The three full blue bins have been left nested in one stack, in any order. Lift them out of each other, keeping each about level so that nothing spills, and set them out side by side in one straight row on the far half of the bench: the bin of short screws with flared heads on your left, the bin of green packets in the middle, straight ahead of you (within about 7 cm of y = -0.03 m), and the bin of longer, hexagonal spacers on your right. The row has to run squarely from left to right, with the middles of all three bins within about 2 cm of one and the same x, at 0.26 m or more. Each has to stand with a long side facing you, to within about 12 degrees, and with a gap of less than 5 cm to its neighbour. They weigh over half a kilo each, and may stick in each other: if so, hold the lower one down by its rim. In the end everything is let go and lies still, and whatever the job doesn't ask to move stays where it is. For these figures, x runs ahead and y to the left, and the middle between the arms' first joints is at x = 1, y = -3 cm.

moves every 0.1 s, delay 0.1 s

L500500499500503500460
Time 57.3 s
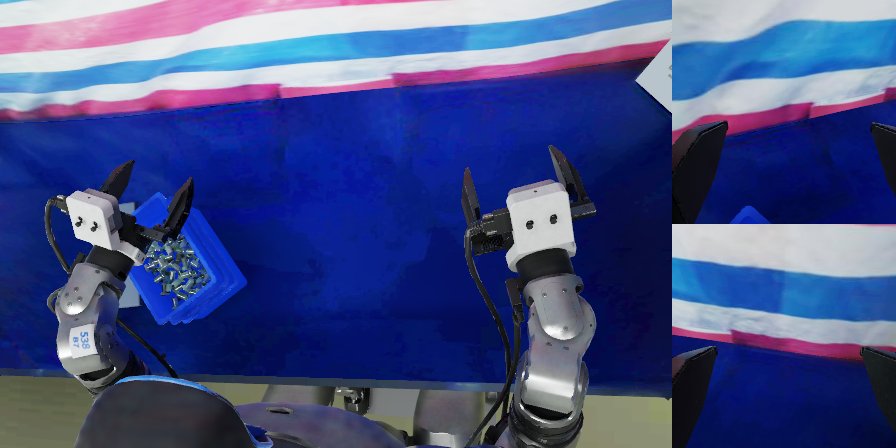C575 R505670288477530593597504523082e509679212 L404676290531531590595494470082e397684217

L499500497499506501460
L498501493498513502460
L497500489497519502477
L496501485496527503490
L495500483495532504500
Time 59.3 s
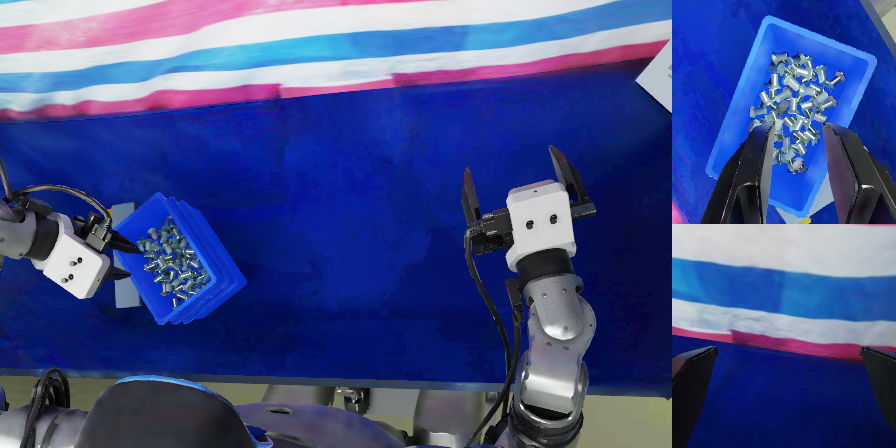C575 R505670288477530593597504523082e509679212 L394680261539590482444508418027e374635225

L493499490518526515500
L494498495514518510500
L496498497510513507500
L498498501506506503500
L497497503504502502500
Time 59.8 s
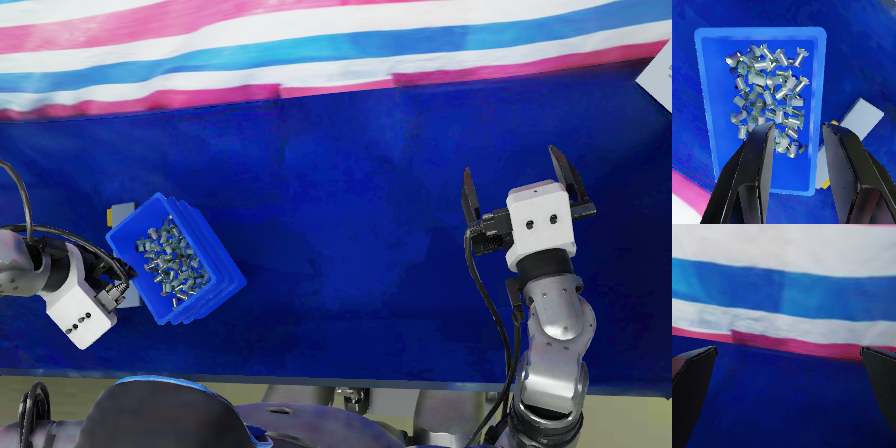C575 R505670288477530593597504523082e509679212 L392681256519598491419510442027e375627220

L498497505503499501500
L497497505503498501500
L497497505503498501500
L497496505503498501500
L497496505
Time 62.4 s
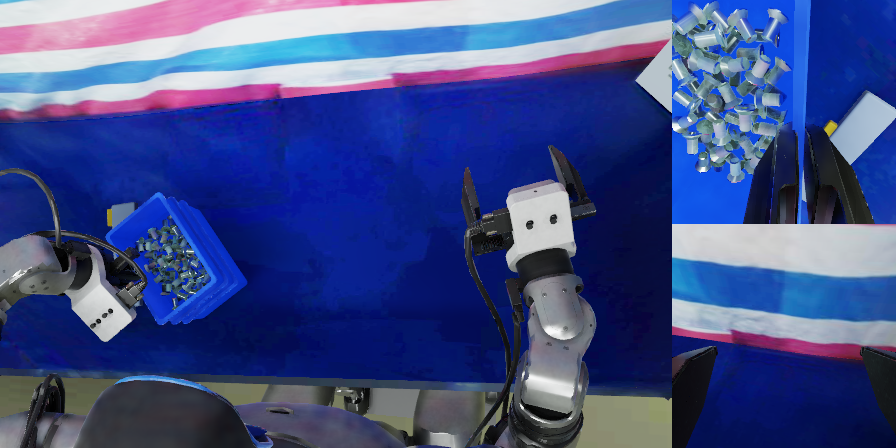C575 R505670288477530593597504523082e509679212 L387697258516598494420510441003e373634223

L504495505
L505489506
L505483507
L505477507502500498498
L505475506502500497498
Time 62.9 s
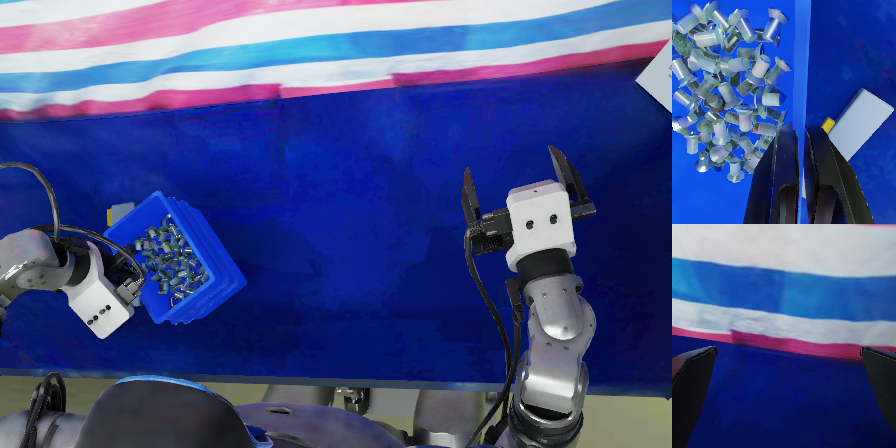C575 R505670288477530593597504523082e509679212 L387694259515599492420507441003e373634223

L505478505502500497498
L505481504502500497498
L504487504502500498498
L504492504503500498498
L504495504503500498498
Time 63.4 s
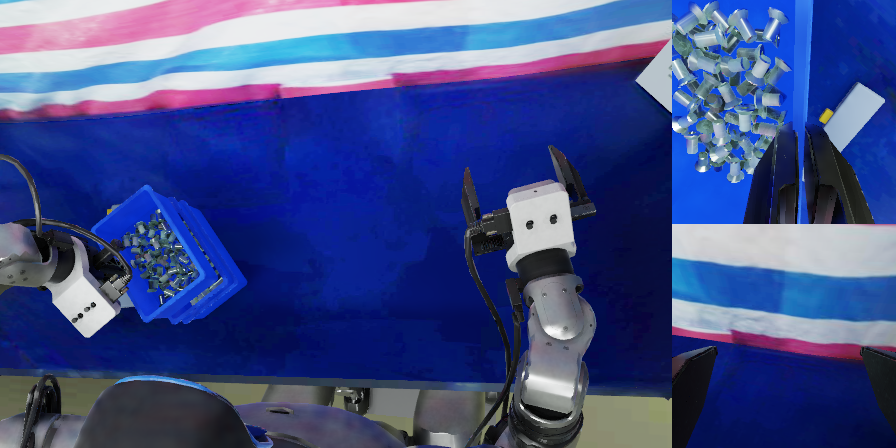C575 R505670288477530593597504523082e509679212 L387688259515598492420508441003e374632222

L504496504503500498498
L504497503
L503497503
L502497502
L502498502
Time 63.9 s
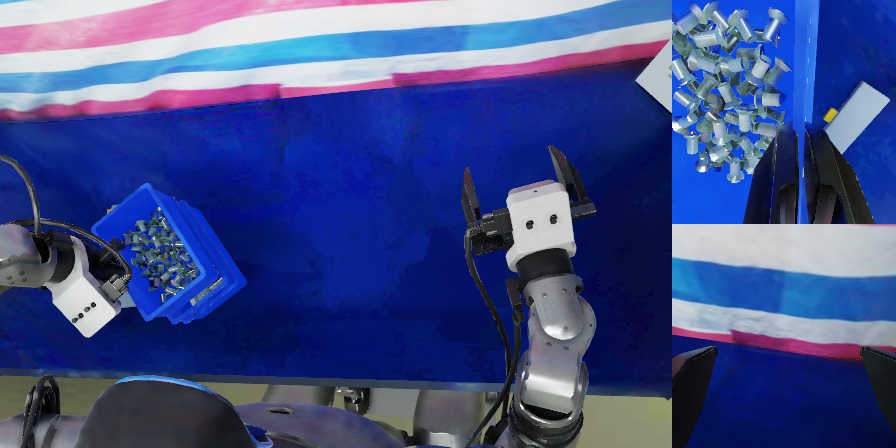C575 R505670288477530593597504523082e509679212 L388687260517598493420509441003e374631222

L501499501
hold
hold
hold
hold
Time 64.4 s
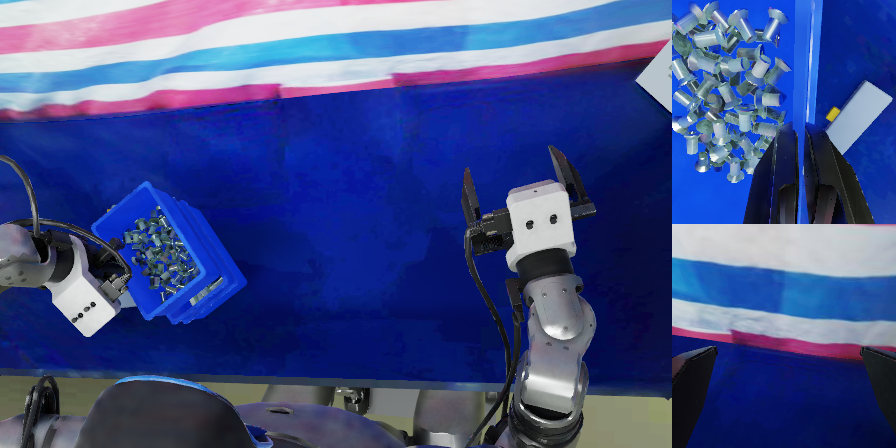C575 R505670288477530593597504523082e509679212 L388687260517598494420510441003e374631222

L502499503500498499498
L503499506500495500498
L507500515500489500498
L511500521500483500498
L516500530500477499498
L517499535500472500498
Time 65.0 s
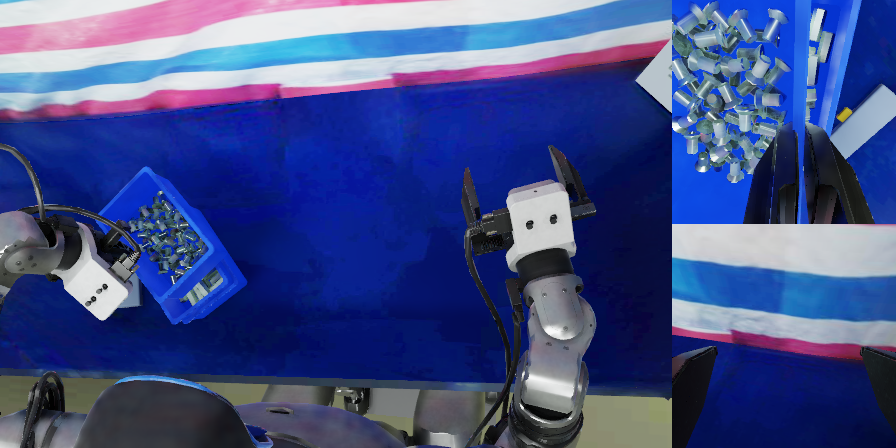C575 R505670288477530593597504523082e509679212 L391687265518598497429511430003e374635225

L519499538500469501498
L517498538500467502498
L514500539499467503498
L512501539500467503498
L509509534500471504498
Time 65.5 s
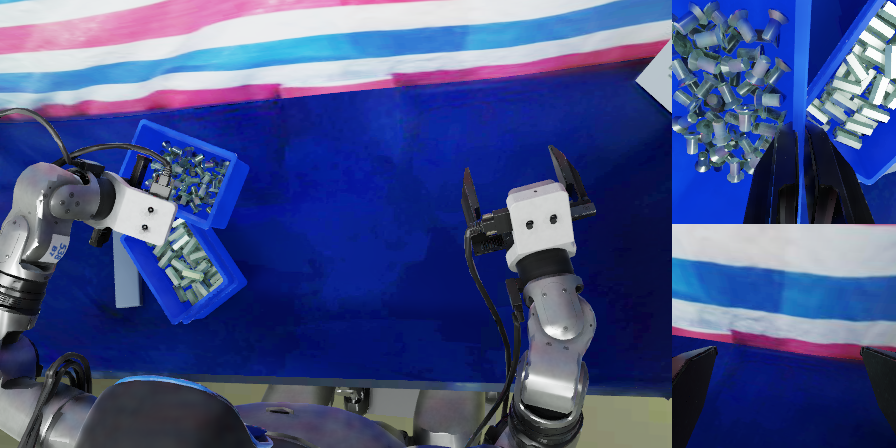C575 R505670288477530593597504523082e509679212 L402687281521598504467510406003e377644235

L505515529500474504498e515506525
L502525522501482504498e512506517
L501533517502488503498
L501539507500495502498
L500537505501498502498
